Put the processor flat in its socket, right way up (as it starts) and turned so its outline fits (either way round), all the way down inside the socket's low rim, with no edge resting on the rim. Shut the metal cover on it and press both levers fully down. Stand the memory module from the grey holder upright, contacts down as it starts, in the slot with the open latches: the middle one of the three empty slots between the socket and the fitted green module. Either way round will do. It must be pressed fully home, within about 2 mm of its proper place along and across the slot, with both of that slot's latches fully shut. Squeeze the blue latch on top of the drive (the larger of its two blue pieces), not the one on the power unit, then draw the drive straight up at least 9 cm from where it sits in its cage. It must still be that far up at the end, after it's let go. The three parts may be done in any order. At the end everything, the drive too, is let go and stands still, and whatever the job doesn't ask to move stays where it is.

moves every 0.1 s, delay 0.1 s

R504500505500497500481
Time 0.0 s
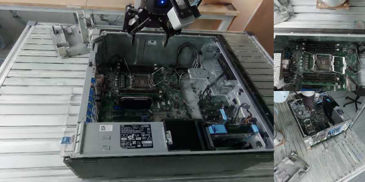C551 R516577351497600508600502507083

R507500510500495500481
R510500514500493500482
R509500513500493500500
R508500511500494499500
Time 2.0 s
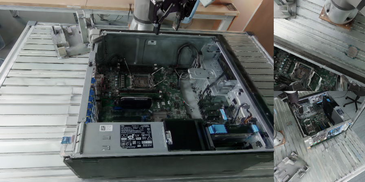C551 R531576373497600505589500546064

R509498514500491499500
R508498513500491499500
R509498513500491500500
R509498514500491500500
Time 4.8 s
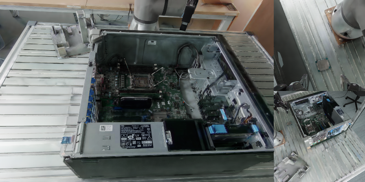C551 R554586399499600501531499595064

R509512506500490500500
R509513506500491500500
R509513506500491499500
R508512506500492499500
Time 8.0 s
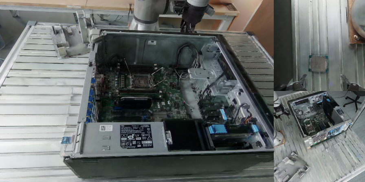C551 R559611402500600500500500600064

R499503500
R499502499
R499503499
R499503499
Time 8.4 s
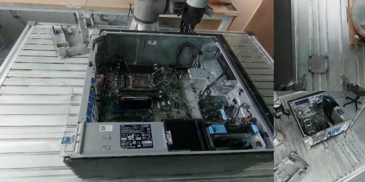C551 R559611402500600500500500600064

R500502500
hold
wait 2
R498505499
R496509498
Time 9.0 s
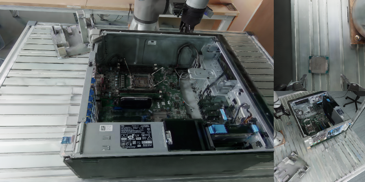C551 R559612402500600500500500600064

R495512497
R496510497500501500500
R496510497
R497509498
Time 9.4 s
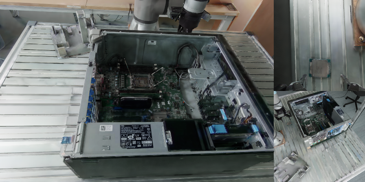C551 R557616401500600500501500600064

R498506499
R498504499
R498505498
R498506498
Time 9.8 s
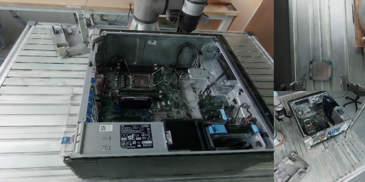C551 R556618401500600500501500600064

R498506499
R498505499
R498505499
R499505499
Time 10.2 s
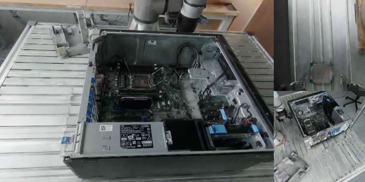C551 R556620400500600500501500600064

R499504499
R500504500
R499503500
R499503500
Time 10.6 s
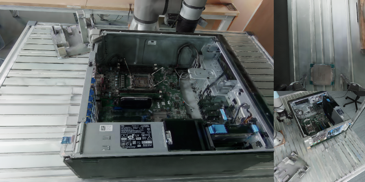C551 R556621400500600500501500600064

R499503499
R500503499
R500503499
R500502500
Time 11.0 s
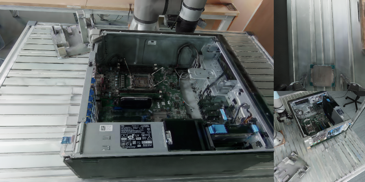C551 R556622400500600500501500600064

R499502500
R499503500
R499503500
R500503500
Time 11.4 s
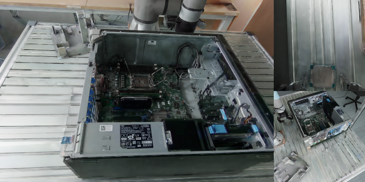C551 R555623400500600500501500600064

R500503500
R500502500
hold
hold
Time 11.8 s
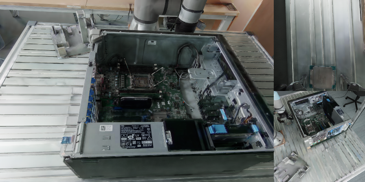C551 R555624400500600500501500600064

hold
hold
R500500499500500500476
R500500499500500500476
R500500499500500500478
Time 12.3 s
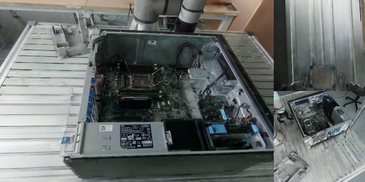C551 R555624399500600499501501600050

R500501502501500500490
R500499501501500500490
R500501501501500500494
R500500500500500500500
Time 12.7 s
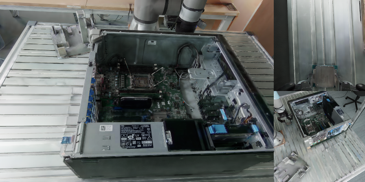C551 R556623400500600500500500600040

R500500500
R500499501
hold
hold
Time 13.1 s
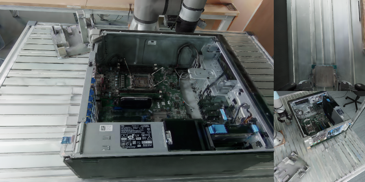C551 R556623400500600499500501600040

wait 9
R500501500
R500501500500500500492
R500501500500500500492
R500500500501500500493
R500500500501500500494
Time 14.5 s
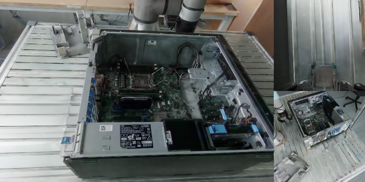C551 R556623400500600499500501600038

R500500501501500500494
R500501501500500500494
hold
hold
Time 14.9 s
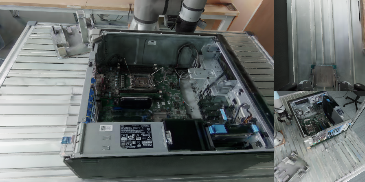C551 R556623400500600499500501600038

hold
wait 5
R501496502
R502492503
R505492506
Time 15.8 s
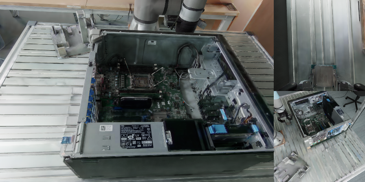C551 R556622400500600500500500600038

R507495506
R507498506
R507499506
R507499506
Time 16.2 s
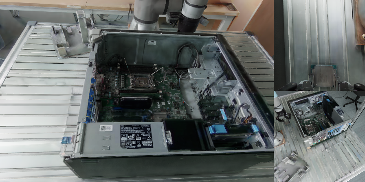C551 R558621403500600500501500600038

R507499506
R506499505
R505499504
R505499504
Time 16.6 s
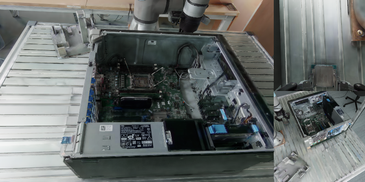C551 R560621406500600500500500600038

R505499503
R505499503
R504499503
R504499502
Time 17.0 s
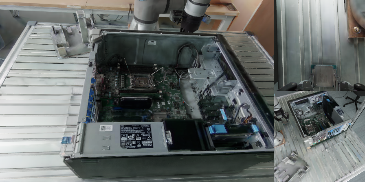C551 R562621407500600500500500600038

R503499501
R503500501
R502500501
R502501501
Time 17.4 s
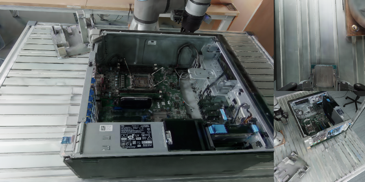C551 R563621408500600500500500600038

R502501502
R502501502
R502501502
R502501501
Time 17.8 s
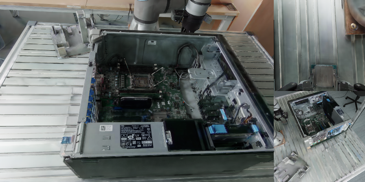C551 R563621408500600500500500600038

R502501502
R502501502
R502501501
R501502500
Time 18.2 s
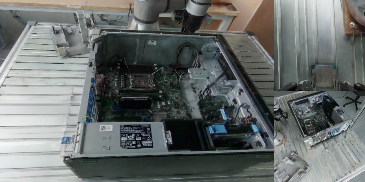C551 R564622409500600500500500600038

R501503500
R500503500
hold
hold
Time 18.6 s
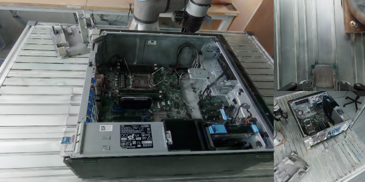C551 R564622409500600500501500600038

hold
hold
R501500500500500500516
R501500500500500500516
R500500500500500500516
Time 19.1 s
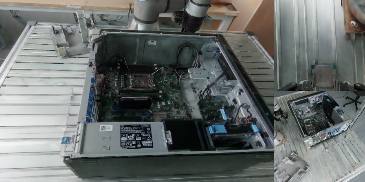C551 R564623409500600500500500600048

R500500500500500500506
hold
hold
hold
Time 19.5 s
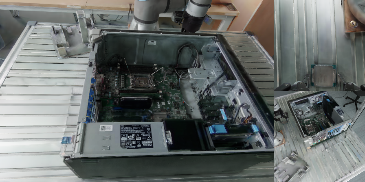C551 R564623409500600500500500600054

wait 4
R500496499
R500493499
R500493499500509500500
R499496498500517500500
R499498498500523500500
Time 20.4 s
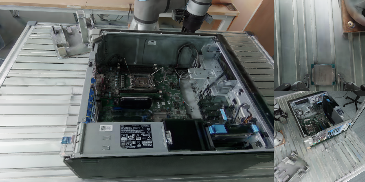C551 R564621409499600500510500600054

R499498497499523500500
R500499498499523500500
R500499497499523500500
R499499498500522499500
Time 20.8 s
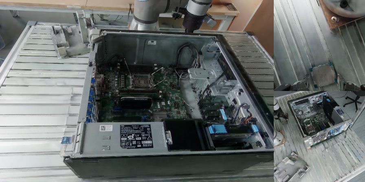C551 R564621409499600500535500594054

R499499498500522499500
R499499498500522499500
R500500499500523500500
R499500498500523500500
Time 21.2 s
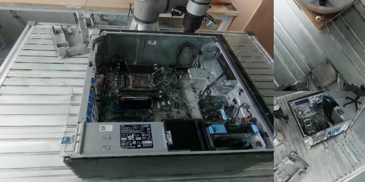C551 R564621408500600500562500578054

R499500498500523500500
R499499498500522500500
R500499498500522500500
R500499498500522500500
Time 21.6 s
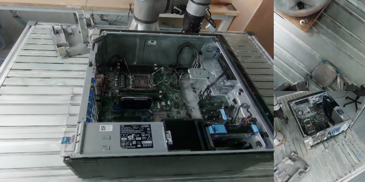C551 R563621408500600500582500558054

R500499498500523500500
R499499498500523500500
R499499498500523500500
R499499497500522500500
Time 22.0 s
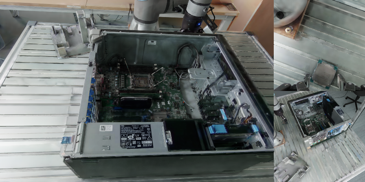C551 R563621407500600500595500532054

R500499497500522500500
R500499497500522499500
R500499498500522499500
R499500499500514500500
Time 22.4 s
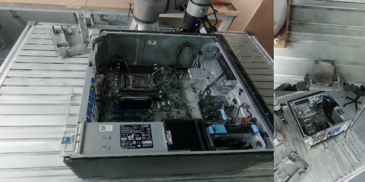C551 R563621406501600500600499505054

R499502500500506500500
R499503500
R500503500
R500503500
